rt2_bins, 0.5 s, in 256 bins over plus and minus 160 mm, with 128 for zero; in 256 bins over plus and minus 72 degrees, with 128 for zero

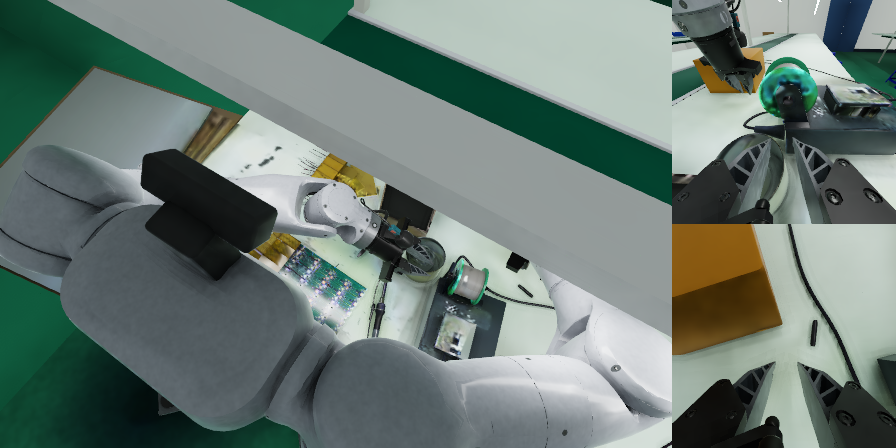R 451 -371 41, 0 -32 -95, -99 13 -5, 25. L 303 -191 80, 18 -85 -49, -98 -21 0, 25. Camera 3 -156 820, 35 22 -91, 53 -85 0

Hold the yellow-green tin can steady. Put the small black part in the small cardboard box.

0 98 105 112 129 136 129 175 129 127 111 128 128 128 191
